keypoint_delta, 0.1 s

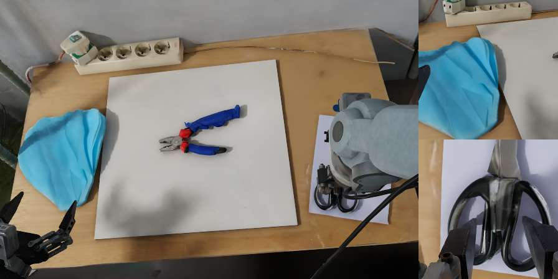R 119 834 317, -4 99 13, 100 4 -4, 37. L -381 714 289, 20 26 95, 98 0 -20, 101. Camera 849, -12 88 47, 99 14 0

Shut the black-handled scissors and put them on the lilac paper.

R500500499495500500504500500
